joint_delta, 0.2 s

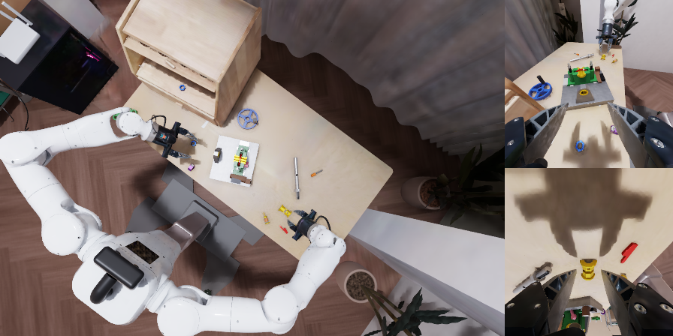R joints 1 -32 -47 -55 -130 26 -61, 405 -379 44, 1 50 -87, -100 3 0, 42. L joints 0 -16 26 -105 -58 3 -39, 393 138 165, 20 -78 -60, -97 -24 -1, 65. Camera 429 -148 1280, 4 3 -100, 58 -81 0

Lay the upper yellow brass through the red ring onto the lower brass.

R480488501504503501519499 L500500500500500500500499
